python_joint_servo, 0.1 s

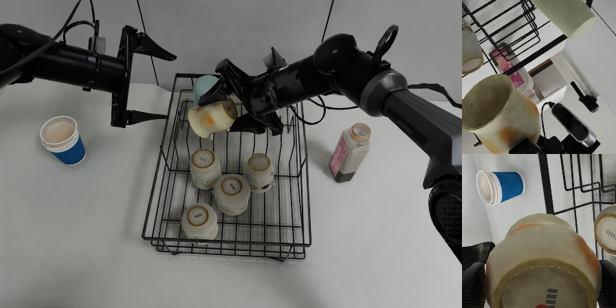R joints 22 114 -92 53 56 6, 391 18 219, 8 78 -62, -13 -61 -78, 66. L joints 0 106 -79 -66 62 -39, 424 119 242, 28 -80 -53, 84 -7 54, 98. Camera 2 -28 686, 55 4 -84, 7 -100 0
right.servo_j([0.392, 1.989, -1.599, 0.929, 0.978, 0.101])
right.gripper.move(0.066)
left.servo_j([-0.006, 1.855, -1.374, -1.155, 1.074, -0.689])
left.gripper.move(0.098)

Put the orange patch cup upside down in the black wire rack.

right.servo_j([0.467, 1.861, -1.518, 0.622, 0.970, 0.296])
right.gripper.move(0.052)
left.servo_j([-0.004, 1.796, -1.344, -1.030, 1.041, -0.575])
left.gripper.move(0.099)
